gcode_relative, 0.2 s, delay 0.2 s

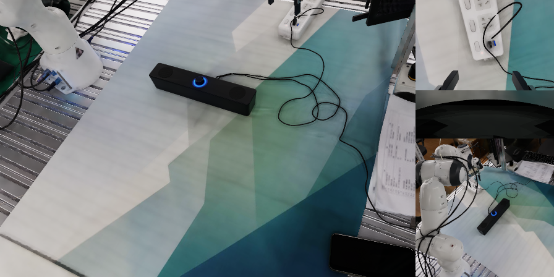R 568 332 122, 3 1 -100, 95 -30 2, 80. Camera 850 -445 779, -37 40 -84, 88 45 -17

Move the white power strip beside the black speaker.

G91 G1 X4.4 Y15.3 Z-13.8 A0.1 B-0.2 C2.1 S80.7
